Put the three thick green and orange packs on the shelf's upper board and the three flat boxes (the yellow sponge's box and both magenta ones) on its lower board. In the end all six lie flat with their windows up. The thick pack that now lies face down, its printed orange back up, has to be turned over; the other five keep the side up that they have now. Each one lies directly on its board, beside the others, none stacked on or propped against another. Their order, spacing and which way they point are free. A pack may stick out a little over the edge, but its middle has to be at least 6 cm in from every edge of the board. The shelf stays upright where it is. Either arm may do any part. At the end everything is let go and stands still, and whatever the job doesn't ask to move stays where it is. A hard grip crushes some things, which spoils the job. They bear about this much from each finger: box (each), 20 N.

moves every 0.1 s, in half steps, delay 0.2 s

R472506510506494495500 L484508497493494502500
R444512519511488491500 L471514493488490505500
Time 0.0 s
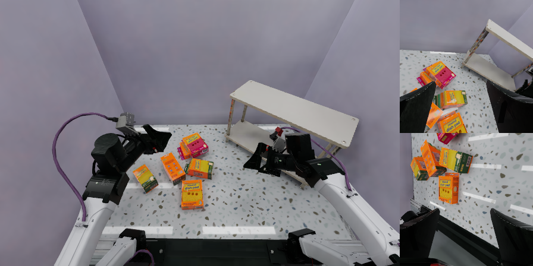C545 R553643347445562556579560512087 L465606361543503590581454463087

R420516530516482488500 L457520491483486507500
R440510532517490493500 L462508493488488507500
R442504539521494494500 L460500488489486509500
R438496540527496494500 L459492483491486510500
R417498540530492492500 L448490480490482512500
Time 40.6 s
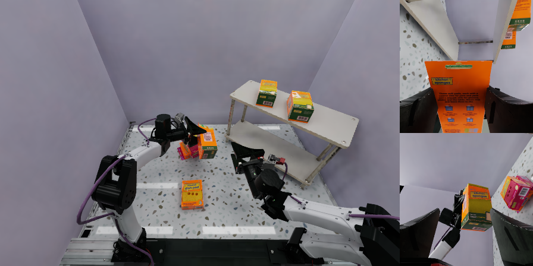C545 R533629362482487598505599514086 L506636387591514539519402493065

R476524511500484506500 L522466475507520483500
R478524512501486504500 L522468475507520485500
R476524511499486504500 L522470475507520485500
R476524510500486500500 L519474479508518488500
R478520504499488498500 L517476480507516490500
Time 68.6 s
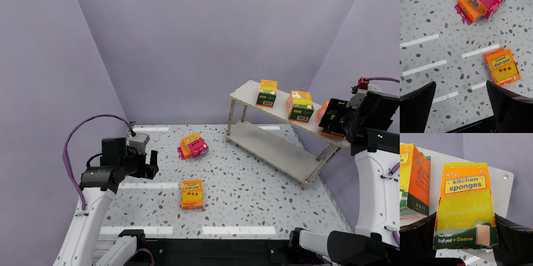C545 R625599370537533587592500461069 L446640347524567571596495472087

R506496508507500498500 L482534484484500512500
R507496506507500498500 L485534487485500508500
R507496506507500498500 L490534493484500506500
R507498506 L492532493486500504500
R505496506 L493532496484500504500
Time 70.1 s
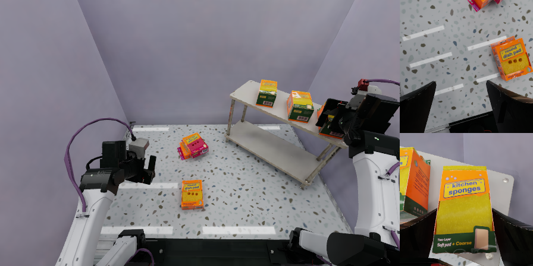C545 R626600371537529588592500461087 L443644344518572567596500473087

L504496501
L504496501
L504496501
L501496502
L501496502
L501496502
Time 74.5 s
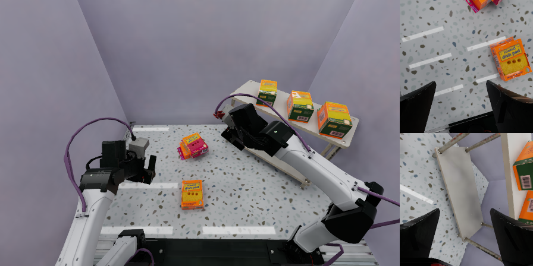C545 R545617375505551586561431538087 L443644344519572567596500473087

R445560523499486468500
R437564527500484465500
R450556520500488471500
R447562522501486469500
R450562520503484470500
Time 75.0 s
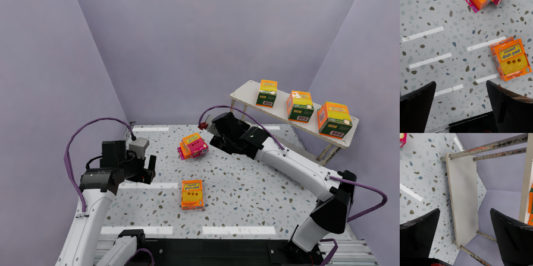C545 R534628379503553585545424546087 L443644344519572567596500473087

R440566526504482468500
R452556519502486471500
R449560518502486471500
R449562518505484470500
R439568521507480469500
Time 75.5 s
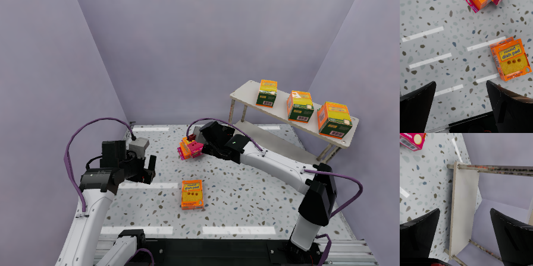C545 R525638382501553585529419551087 L443644344519572567596500473087

R452562515506484475500
R450566512506482475500
R448562512508482475500
R435568514510476474500
R445562509507482477500
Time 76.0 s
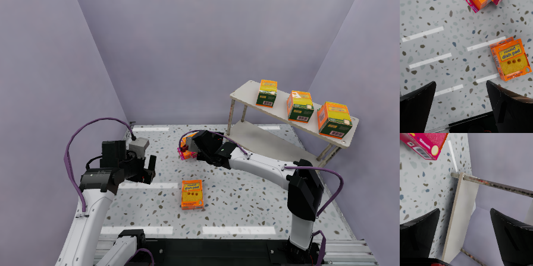C545 R517647386497551586513415551087 L443644344519572567596500473087

R444570504506480475500
R442566505507478477500
R434574505509474476500
R444568500506478479500
R446578498506478481500
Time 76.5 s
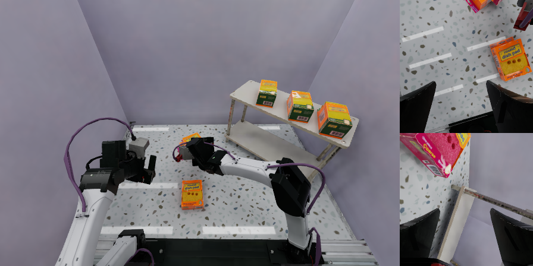C545 R508657388492548587496412548087 L443644344519572567596500473087

R448572499507480483500
R449570501508480486500
R452572498507482485500
R462562495504484487500
R470552495503488490500
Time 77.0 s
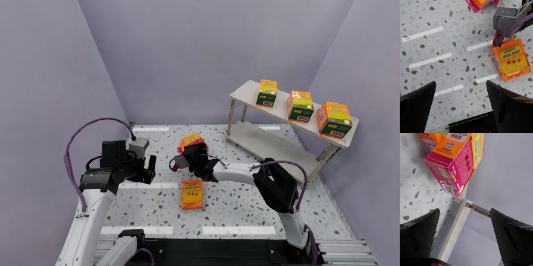C545 R500669390486546588482412543087 L443644344519572567596500473087

R478544497502492494500
R482544497501494496500
R487548496499496496500
R489548497497498495500
R491548495498498493500
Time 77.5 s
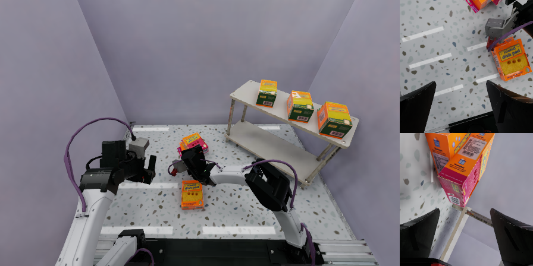C545 R497673391483544588479411540087 L443644344519572567596500473087

R493548496498498493500
R492540498
R493534496
R495530494
R495528494
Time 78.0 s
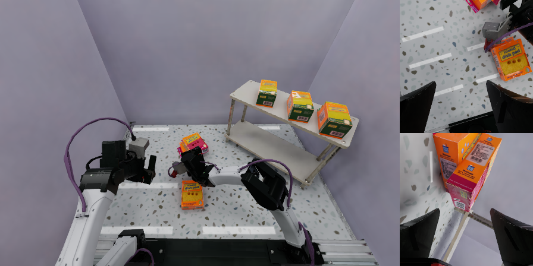C545 R497677391483544588478411540087 L443644344519572567596500473087

R497528495
R498526493
R498518493
R498508493
R497500495
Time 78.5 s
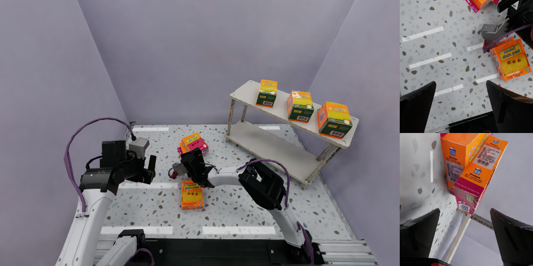C545 R496680391484545588476412541087 L443644344519572567596500473087

R499500496
hold
hold
hold
hold
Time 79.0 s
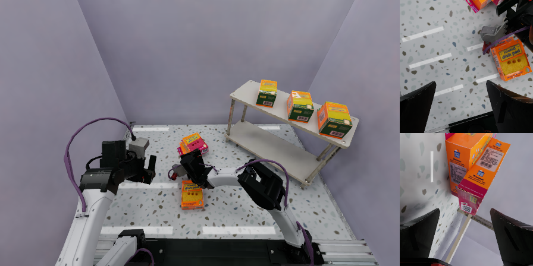C545 R496681390483545588476412541087 L443644344519572567596500473087

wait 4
R497500511
R493504523502504501500
R488504538
R486502554
R488494561
R497490566
R498490568
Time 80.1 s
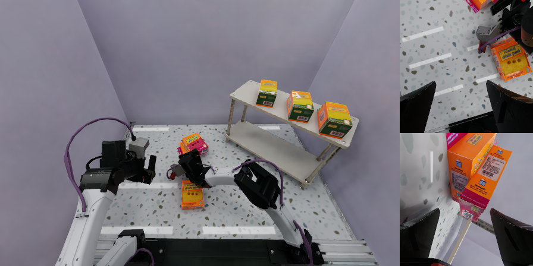C545 R493683394484544588476411540087 L443644344519572567596500473087

R495496565
R492492546494496498495
R496484526494496498495
R498474512494496498490
R497462510496496499490
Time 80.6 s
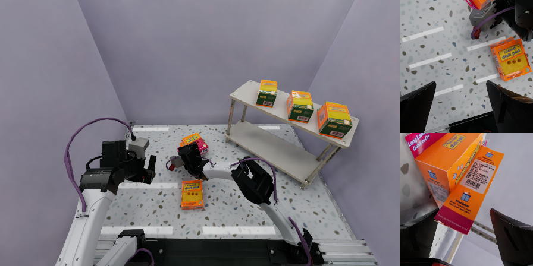C545 R493681403485543589477411540082 L443644344519572567596500473087

R497448511498498501490
R497438511499498504490
R497428511501498504490
R497422511502498507490
R497412511504498507490
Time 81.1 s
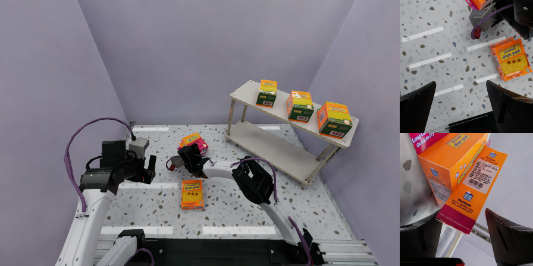C545 R493681403486547587474413542065 L443644344519572567596500473087

R496400513505498510490
R496392513505498510490
R496388513505498510490
R497398511505498510490
R499414510505498510490
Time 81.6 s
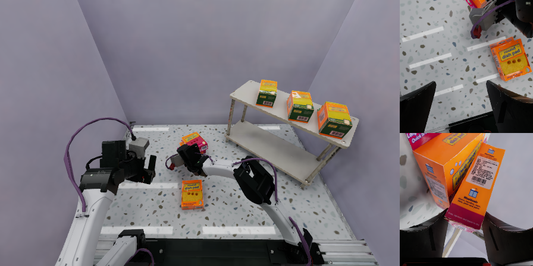C545 R492677403487548587473414543049 L443644344519572567596500473087

R502428509505498510490
R502434509505498510490
R500434508505498510490
R500434508505498510495
R501438511506500508495
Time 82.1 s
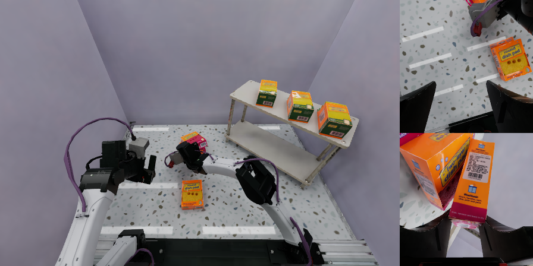C545 R492674403486548587473414543041 L443644344519572567596500473087

R501448511506500508495
R502470509503502505505
R501498504
R500514500
R499520498
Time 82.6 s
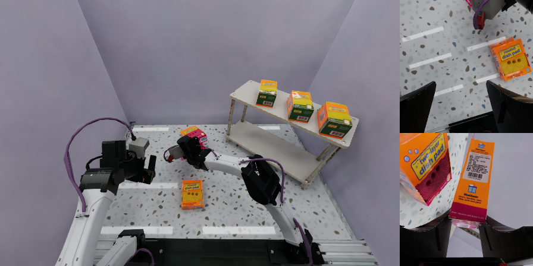C545 R492664405483544588478411540041 L443644344519572567596500473087

R499522498
R498520499
R498518499
R498518499
R498518499
R498518499
R498516499
R498516499
R498510499
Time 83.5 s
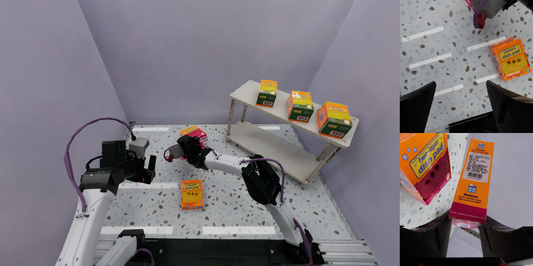C545 R492664405484545588477412541041 L443644344519572567596500473087

R498504499
hold
hold
R500496500
R500496500
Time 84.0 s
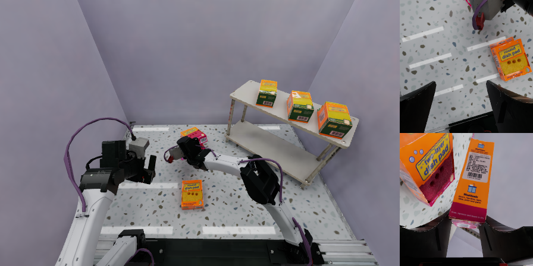C545 R492666405484546588476412542041 L443644344519572567596500473087

R500496500
hold
R502496501
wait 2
R502466501
R504438501
R504428501
R531426493498512501500 L510506501502504501495
R562434481491522502500 L522514503502508499495
R581438474489530501500 L526518504504512499490
R599434469491538503500 L532528504503514497490
R612432469493544504500 L533536502501514496490
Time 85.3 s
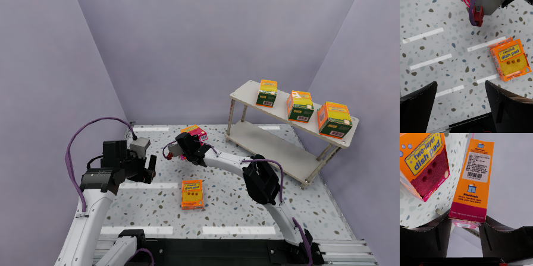C545 R495662404489550586478414547041 L446644345522570568595500469081

R605442471494542505500 L531532501503514497490
R609452464495544503500 L535530500504516495490
R609462458496544501500 L537530501506516493490
R598464459498540499500 L535528500504516493490
R601464449499542496500 L540530500504518493490
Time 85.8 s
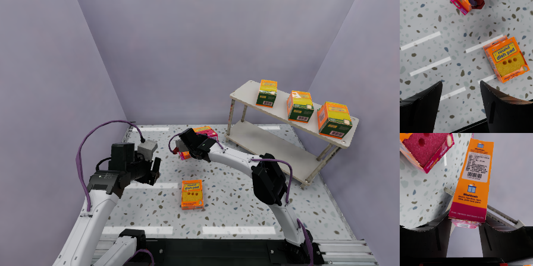C545 R509657400506555583491417555041 L450648345527569567592501462062

R608470441498544491500 L544530501505520491490
R598476444499540489500 L540528500504518493490
R606480440500542487500 L545532497504520493490
R611480437500544485500 L547532497504520493490
R598480446500536485500 L539528497504518493490
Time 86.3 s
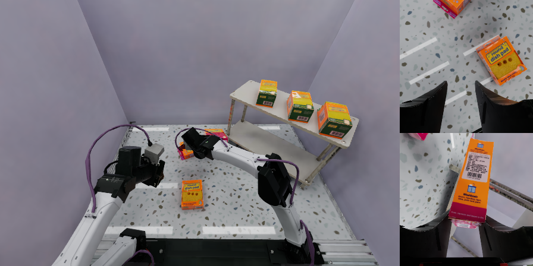C545 R520655393523556580503418557041 L456653346534567566589500453045

R609476456503538484500 L539530495502518492490
R620476463505540483500 L539528497503518490490
R618474469505538483500 L537530495502518492490
R626472476505540483500 L540532491502518492490
R627472480507540483500 L540530491502518492490
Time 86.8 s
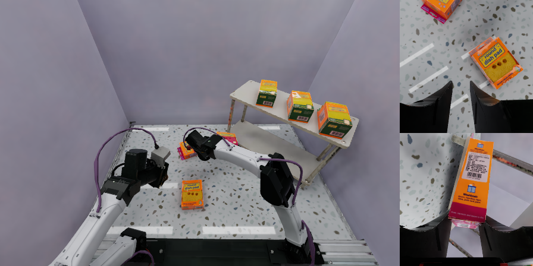C545 R534656388541555573512418556041 L462657346542565564584500446027

R629472482507538483500 L540532491502518492490
R632470484508538481500 L540530491505520491490
R630466485510538482500 L539528489505520491491
R627462486512536483500 L539528487504520493493
R595462483509526484500 L531520488504516493495
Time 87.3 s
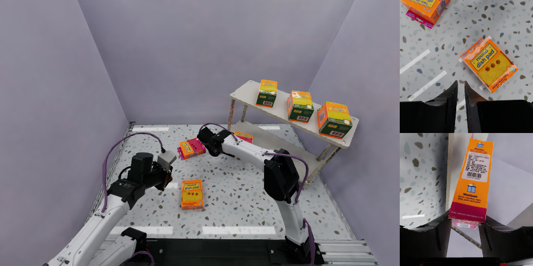C545 R553657389557552563522416550041 L468661345549562561579499438010

R596460481508524481500 L531518488504516493495
R597458483510526482500 L531520486504518493500
R612456484510530480500 L534522483504520493500
R603458483510526480500 L532520485504518495500
R607462484509526478500 L527526485504518495500
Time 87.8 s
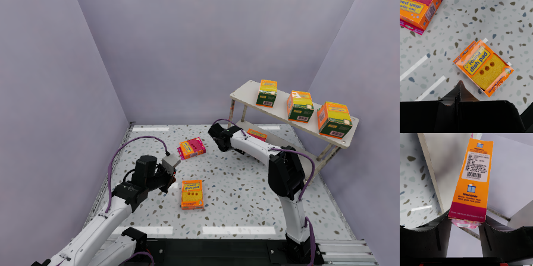C545 R567655391568548556528413540041 L473663344555559559574499433000

R600466486509524478500 L523530486503516497505
R594468493512522481500 L521536485503516497500
R587470495512520483500 L521534485502514499500
R566470491509514484500 L516526488502512499500
R548474494505508485500 L514526489501512498500
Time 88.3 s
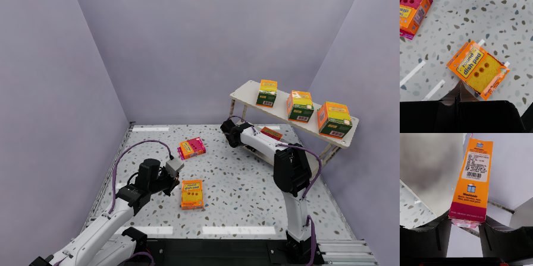C545 R584655392578542546529410532041 L476667343559557557570499428000

R535480496503504484500 L511526491501510498500
R534484498500502485500 L512532487501510498500
R534486498500502485500 L512530487501510498500
R537486496500502485500 L510528486501510498500
R533486495500502485500 L510526488501510498500
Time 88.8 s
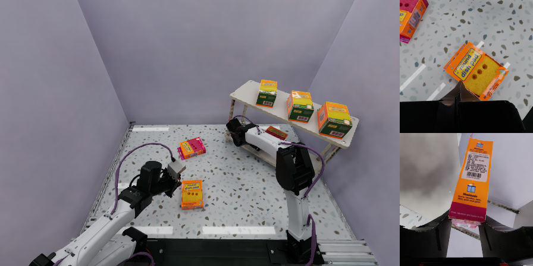C545 R588657395580540546529409528041 L478669342561555556568500426000

R529484494498502487500 L510524488501510498500
R527480494500504487500 L510526486501510498500
R528480492498504487500 L510524486500510500500
R526482489498504487500 L508522486498510499500
R523482486496504486500 L506520487498508499500
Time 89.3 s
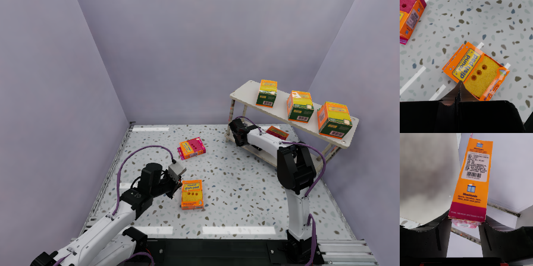C545 R591658397580539546529408527041 L479670342563554557567501426000

R519482485496502486500 L503520489498508499500
R518484482496502486500 L504520487498508501500
R518484480496502486500 L504520487498508501500
R518482480496504486500 L504518487496506501500
R516478482495504488500 L502510492
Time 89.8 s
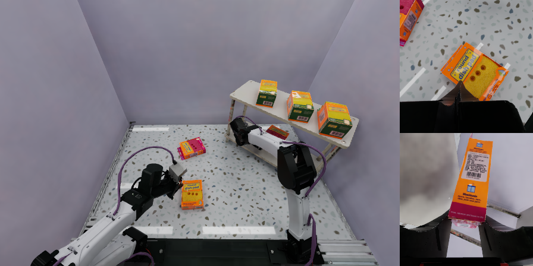C545 R591659397580538546528408527041 L479671342564554555565501424000

R512474487500504494500 L501504496
R509480490
R504486493
R501496496
R498504499
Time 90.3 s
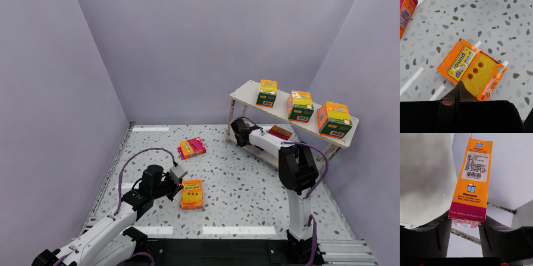C545 R594656395583534545524407527041 L480672340565554553564500423000

R498506501
R497506503
R497506503
R497506503
R497506503
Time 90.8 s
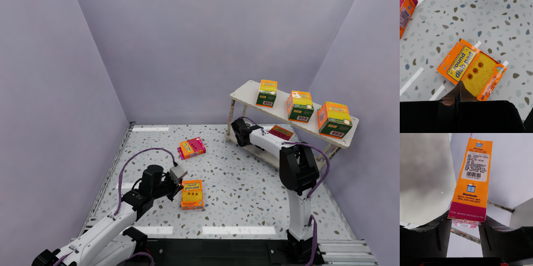C545 R594656395583534544524407528041 L480672340565554553564500423000

R497506503
R497504503
R497504503
R492516498
R487528494
R483540488498500499500
R482552482
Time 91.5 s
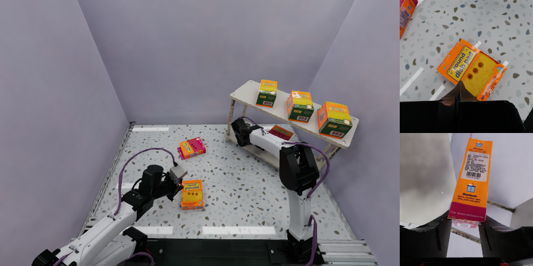C545 R594656395583534544525407527041 L480672340565554553564500423000

R480550482484500506500
R479548481471498512500
R479540485463498520500
R479530487460498530500
R483528487466498523526
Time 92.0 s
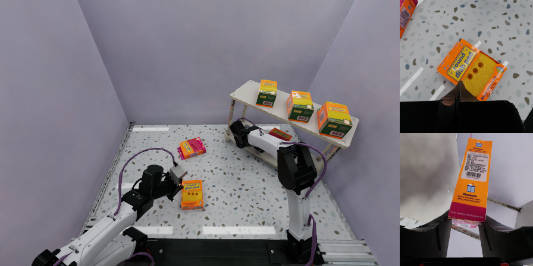C545 R592659393582540542529409529040 L480672340565554553564500423000

R488532484473498515526
R493540483477498508521
R493538488480498504500
R494536492484498504500
R493534494486498504500
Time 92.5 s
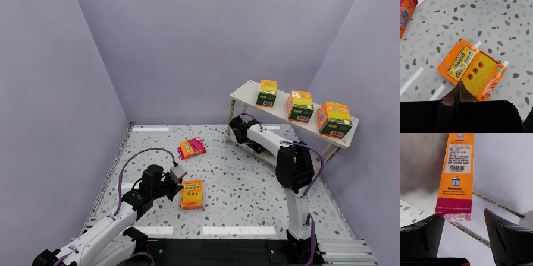C545 R590658392578550539537415537066 L480672340565554553564500423000

R495530496489498503500
R492532493491498502500
R493536489
R491542487
R490550484
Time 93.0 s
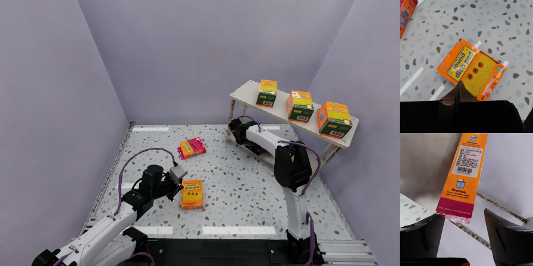C545 R589663392576554536538417542066 L480672340565554553564500423000

R488538492
R488524498
R479510494506500500500
R473504486
R467502479
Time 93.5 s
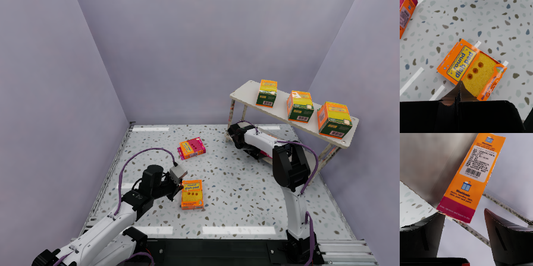C545 R589668390577554534538418544066 L480672340565554553564500423000

R474502482
R480500483
R488498486
R486498483
R484496485
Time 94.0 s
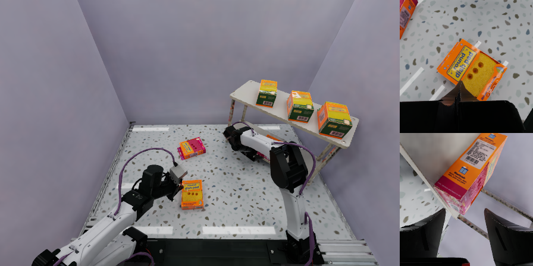C545 R584669387576554535539418542066 L480672340565554553564500423000

R481494486
R481494486
R486494490
R491494495
R494492498
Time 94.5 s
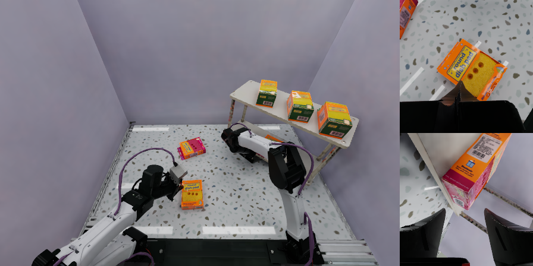C545 R581669385576554535539418542066 L480672341565554553564500423000

R496492501
R498492501
R497492503
R497492503
R497492503
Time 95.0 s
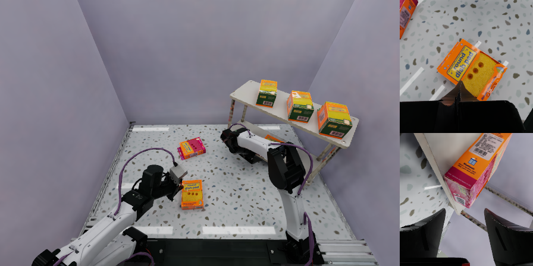C545 R581669384577554535539418542066 L480672341565554553564500423000

R498494501
hold
hold
R504498501
R504498501
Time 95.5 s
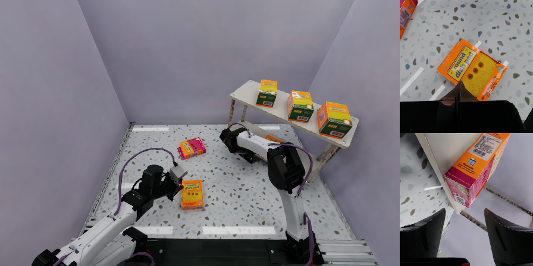C545 R580669384576554535538418542066 L480672341565554553564500423000

hold
hold
hold
hold
hold
R474482490499496502500
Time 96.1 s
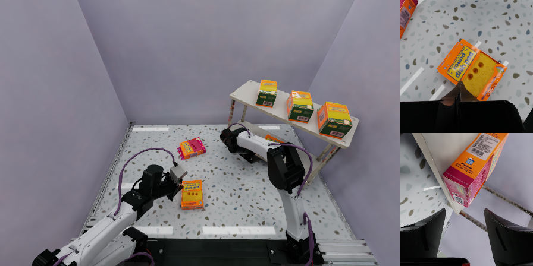C545 R580668384577553536538417542066 L480672341565554553564500423000

R448460480498490501500
R429454479496476501500
R419456478493462502500
R437470479491456502500
R455468484493454504500
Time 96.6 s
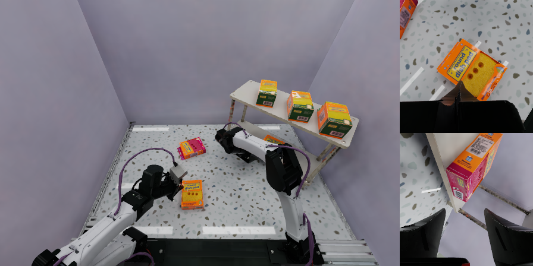C545 R571665383574553542533417546066 L480672341565554553564500423000

R458464494498454508519
R452466500499450510519
R444474498500446513514
R439480494498444514500
R437480495499442516500
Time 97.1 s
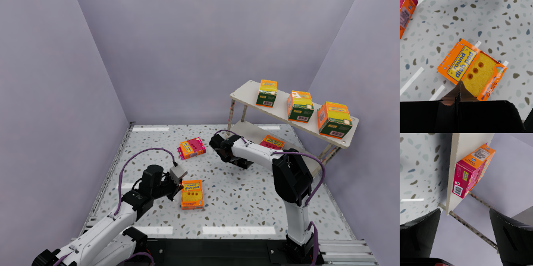C545 R564661378562553558515420557085 L480672341565554553564500423000

R434478497501442519500
R434480497500442521500
R430482496500440521500
R428484495500440521500
R427486493502438521500
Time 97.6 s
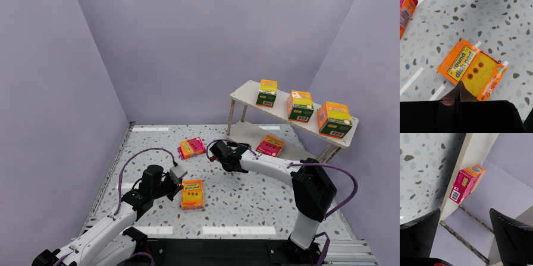C545 R557659375541557572500422562085 L480672341565554553564500423000

R423488491502438521500
R421488491504436522500
R417488490504436522500
R416488489506434523500
R412488486506434521500
